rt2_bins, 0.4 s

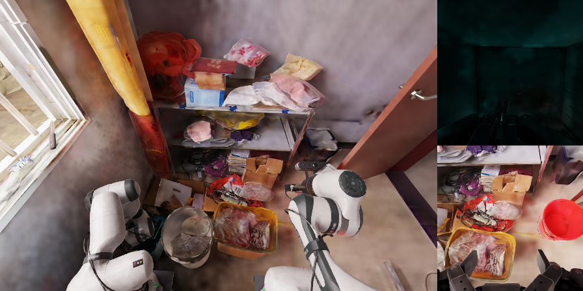R 346 -374 801, 46 -1 -89, 0 -100 1, 89. L 351 459 95, 0 -1 -100, -97 25 0, 7. Camera -79 -31 1524, 68 2 -73, 4 -100 1

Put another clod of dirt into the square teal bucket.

0 128 128 128 128 128 128 0 128 128 108 128 128 128 255
